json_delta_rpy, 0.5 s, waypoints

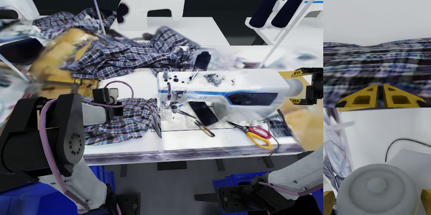R 380 -528 189, 61 10 -79, -79 4 -61, 94. L 432 282 20, 70 -1 -72, -2 -100 0, 5. Camera 20 83 596, 56 -5 -82, -6 -100 3

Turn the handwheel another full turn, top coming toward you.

{"right": {"position": {"x": 1.3, "y": 6.5, "z": -16.4}, "rotation": {"roll": 0.2, "pitch": 15.2, "yaw": 1.0}}, "left": {"position": {"x": 8.3, "y": -0.4, "z": -2.3}, "rotation": {"roll": -0.1, "pitch": -0.3, "yaw": 0.1}}}
